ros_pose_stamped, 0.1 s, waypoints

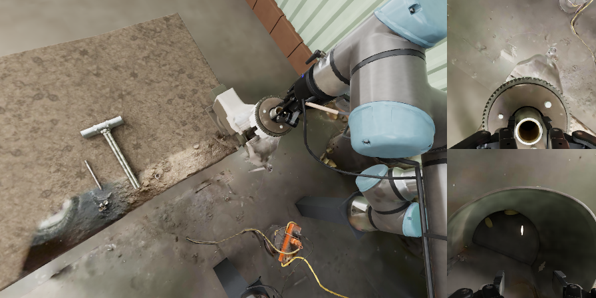R 166 -773 401, 0 0 -100, 98 19 0, 60. L 553 9 695, 0 0 -100, -58 82 0, 33. Camera 525 341 1128, 4 -32 -95, -51 -82 26
right_pose: {position: {x: 0.1658, y: -0.7726, z: 0.4007}, orientation: {x: 0.637, y: 0.771, z: 0.002, w: 0.000}}
right_gripper: {position: 0.0597}
left_pose: {position: {x: 0.5528, y: 0.0089, z: 0.6948}, orientation: {x: -0.302, y: 0.953, z: -0.002, w: 0.001}}
left_gripper: {position: 0.0333}

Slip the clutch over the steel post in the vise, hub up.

right_pose: {position: {x: 0.1662, y: -0.7729, z: 0.4011}, orientation: {x: 0.637, y: 0.771, z: 0.000, w: -0.001}}
right_gripper: {position: 0.0603}
left_pose: {position: {x: 0.5505, y: 0.0032, z: 0.6928}, orientation: {x: -0.300, y: 0.954, z: 0.000, w: -0.001}}
left_gripper: {position: 0.0004}
